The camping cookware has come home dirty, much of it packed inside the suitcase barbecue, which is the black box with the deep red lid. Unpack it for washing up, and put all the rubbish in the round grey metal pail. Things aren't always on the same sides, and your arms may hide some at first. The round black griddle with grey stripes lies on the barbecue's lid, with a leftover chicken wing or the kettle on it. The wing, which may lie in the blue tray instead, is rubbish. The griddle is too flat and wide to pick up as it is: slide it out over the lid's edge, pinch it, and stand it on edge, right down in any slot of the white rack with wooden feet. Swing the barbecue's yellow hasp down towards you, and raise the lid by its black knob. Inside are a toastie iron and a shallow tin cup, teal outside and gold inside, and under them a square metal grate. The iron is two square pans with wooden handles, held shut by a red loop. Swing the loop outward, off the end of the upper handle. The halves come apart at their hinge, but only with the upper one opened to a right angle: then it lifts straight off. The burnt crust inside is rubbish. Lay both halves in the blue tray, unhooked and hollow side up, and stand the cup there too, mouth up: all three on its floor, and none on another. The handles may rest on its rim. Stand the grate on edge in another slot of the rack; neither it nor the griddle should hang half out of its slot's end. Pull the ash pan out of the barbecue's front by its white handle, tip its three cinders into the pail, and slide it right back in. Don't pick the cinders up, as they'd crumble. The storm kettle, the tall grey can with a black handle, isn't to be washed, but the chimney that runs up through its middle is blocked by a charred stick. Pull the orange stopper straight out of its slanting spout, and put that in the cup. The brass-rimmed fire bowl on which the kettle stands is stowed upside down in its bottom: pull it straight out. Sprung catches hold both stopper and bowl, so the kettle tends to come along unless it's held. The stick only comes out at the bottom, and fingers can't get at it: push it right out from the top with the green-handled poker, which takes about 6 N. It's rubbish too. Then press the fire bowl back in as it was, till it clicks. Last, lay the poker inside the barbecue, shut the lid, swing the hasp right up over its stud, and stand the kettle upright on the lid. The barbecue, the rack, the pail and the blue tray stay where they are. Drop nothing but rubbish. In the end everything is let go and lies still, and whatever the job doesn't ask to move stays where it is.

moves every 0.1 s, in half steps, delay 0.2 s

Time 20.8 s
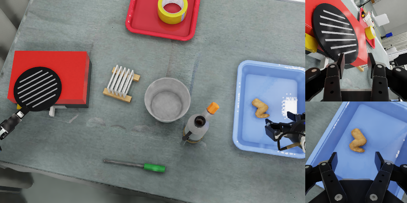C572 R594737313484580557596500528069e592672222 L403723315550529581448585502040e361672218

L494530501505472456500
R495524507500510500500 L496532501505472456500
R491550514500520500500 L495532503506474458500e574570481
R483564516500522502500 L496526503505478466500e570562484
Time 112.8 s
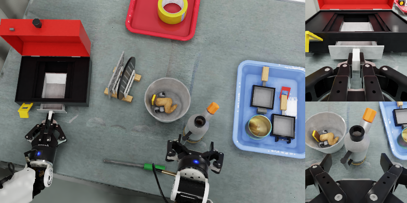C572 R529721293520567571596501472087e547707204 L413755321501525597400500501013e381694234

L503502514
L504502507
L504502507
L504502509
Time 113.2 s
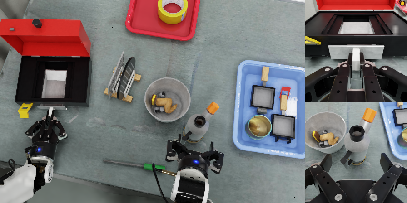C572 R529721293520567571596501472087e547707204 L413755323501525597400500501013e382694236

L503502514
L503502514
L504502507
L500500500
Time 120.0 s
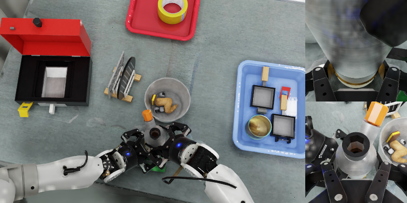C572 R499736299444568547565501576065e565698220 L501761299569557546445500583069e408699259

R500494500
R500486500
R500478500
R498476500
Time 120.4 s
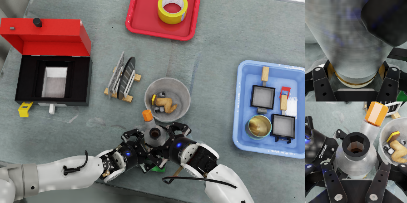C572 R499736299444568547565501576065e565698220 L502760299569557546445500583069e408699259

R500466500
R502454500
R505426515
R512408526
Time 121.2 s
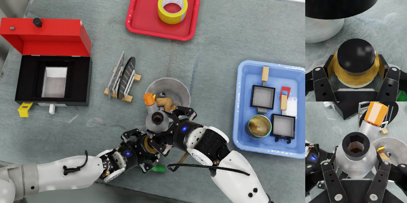C572 R501716308443568546564501577065e567693231 L501761299568557546444500583069e408699259

R530496598 L502498498500502500516
R522494577
R510498541 L482490490
R503498514 L465476479
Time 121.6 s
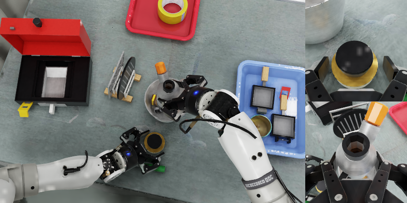C572 R509715331443568547564501576065e565686245 L502760299569557545445500583086e407699259

L453468471
L450466467
L463472467496510511460
L477478466494518522460
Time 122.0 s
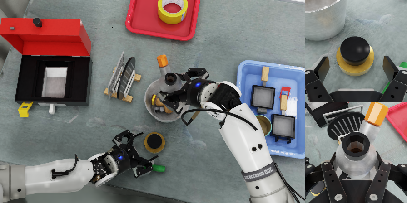C572 R509714332443568547565501576065e564684248 L495755295569556546445500583086e401697258

L496474478495526527467
Re509490504 L505478483494532532487
Re511488504 L511478485496532531500
R506502501 L513478485494532532500e530478547
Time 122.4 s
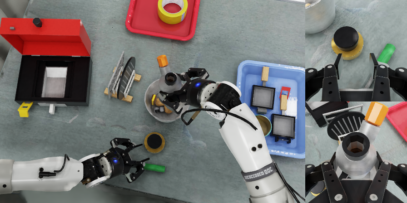C572 R509714332443568547564501576065e564684248 L491751288563570533458496591045e396691263

L513478483494532532500
L513476485496530529500
L511480485497526525500
L513484491498520519500
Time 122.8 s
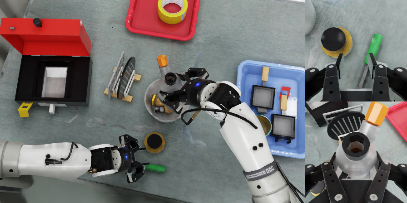C572 R509714332444568547565501576065e565683248 L492748284549586516481493598043e401687272

L507490496498510509500
L504496501
hold
hold
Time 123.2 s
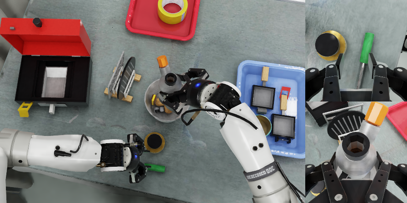C572 R509715332444568547565501576065e565683248 L494746282541591509492494600043e407684278

L507506494497506507500
L514514489497512515500
L527520482496520521500
L534526477493526528500
L535534481495522524500
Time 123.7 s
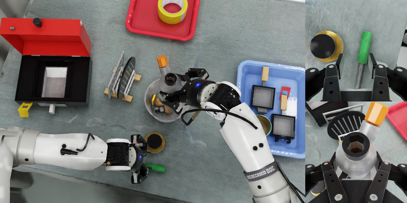C572 R509715332444568547565501576065e565683248 L495748280534594505499496600043e412684279

L532538485497516517500
L518544490498508509500
L515544495
L505532497
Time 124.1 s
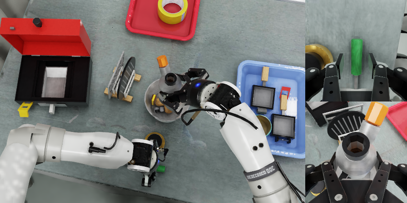C572 R509714332444568547565501576065e565683248 L500756277520598498512500599043e426685280

L503516493
L501506496500500500460
L501504496500502500460
L502504498500502500470
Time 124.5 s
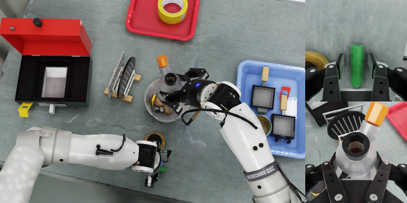C572 R509714332444568547565501576065e565683248 L502761277520598497513500599037e429687279

L500502498500500500481
L500502498500500500481
L500502498500500500481
L500474498
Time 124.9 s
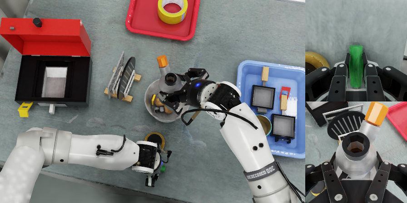C572 R509714332444568547565501576065e565683248 L502761277520598497513500599020e429687279

L500448498
L505412515503496485490
L507392525505494473490
L503380534505490464490
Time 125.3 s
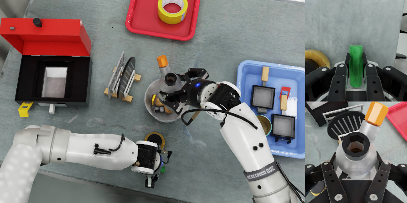C572 R509714332444568547565501576065e565683248 L503752276523597498513499599020e425684281

L503374536504488458490e423482504
L502372538504488458490e426484497
L501376533504490458490
L503376532506490458490
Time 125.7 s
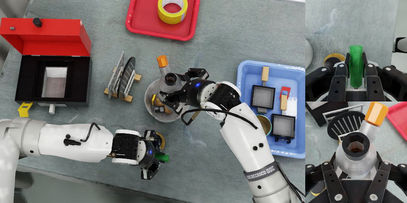C572 R509714332444568547565501576065e565683248 L504730282546589502506495600020e414680283

L501376536506488458490
L502374538504488458490
L502374538504488458490
L502374540506490458490
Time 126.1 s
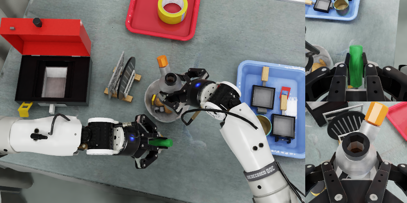C572 R509714332444568547565501576065e565683248 L505704288571570508497492600020e403676282

L503374542506490458490
L503376542506488458490e488502492
L505374544505488456490e499506494
L506380548503490456490
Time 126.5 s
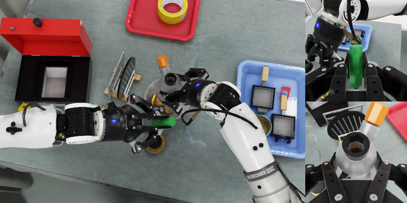C572 R509714332444568547565501576065e565683248 L506678296588545516486491599020e397673282

L505382556503490456490
L508398576503490456490
L511412592505490456490
L512446608504488458490
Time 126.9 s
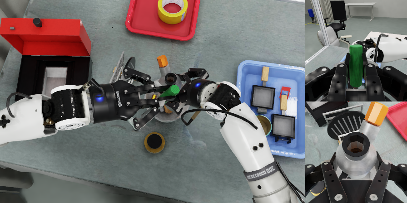C572 R509714332444568547565501576065e565683248 L508654307596515524477495597020e398674282

L514472616504490458490
L510512578501494473490
L505538536498496490490e523530485
L502530508e510522488
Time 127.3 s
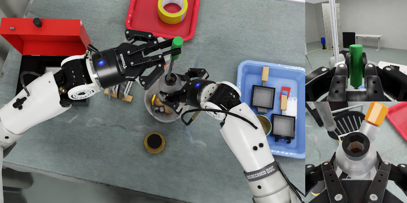C572 R509714332444568547565501576065e565683248 L510644328594486530469499595020e405677283

L500510502
hold
hold
hold
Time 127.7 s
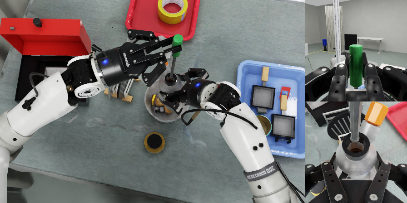C572 R509714332444568547565501576065e565683248 L511649330594484531468501595020e408681281

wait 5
L495504497502500498490
L491510494503500495490
L493522495
L496530501
L498534502
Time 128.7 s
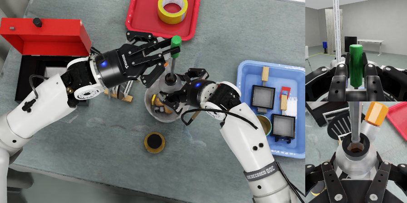C572 R509714332444568547565501576065e565683248 L510650330593481531468500595020e407682280

L500536500
L502542500
L502548500
L502552500
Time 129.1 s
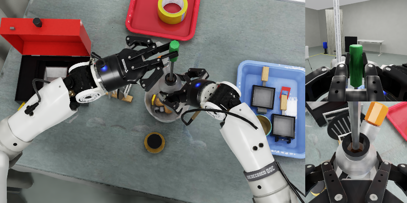C572 R509714332444568547565501576065e565683248 L509655330593481531468500595020e407684278

L502552500
L502552500
L502550498
L502554500
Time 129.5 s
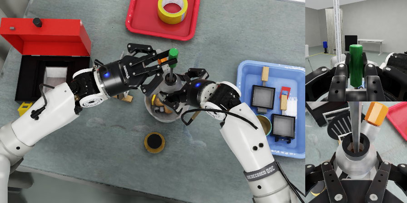C572 R509715332444568547565501576065e565683248 L509664330593481531468500595020e407686275

L502560500
L502556498
L502554498
L502556498
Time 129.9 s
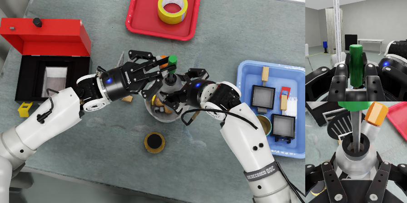C572 R509715332444568547565501576065e565683248 L509673330593480531468499595020e408689273

L502554500
L502536498
L502514498
L500490498
